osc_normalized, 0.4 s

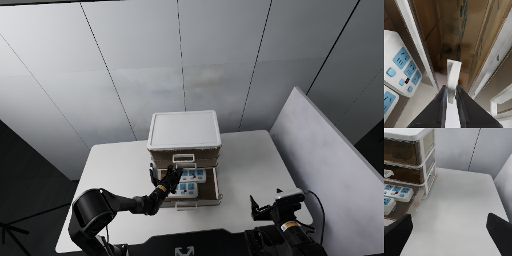R 108 -304 267, 88 5 -46, 11 -99 9, 100. L 307 11 154, 78 -56 -28, 32 -3 95, 12. Camera -118 -29 920, 67 -4 -74, -9 -100 -3

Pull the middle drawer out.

[0.000, 0.000, 0.000, 0.000, 0.000, 0.000, -1.00, -0.317, 0.026, 0.003, 0.028, 0.287, 0.003, 0.87]
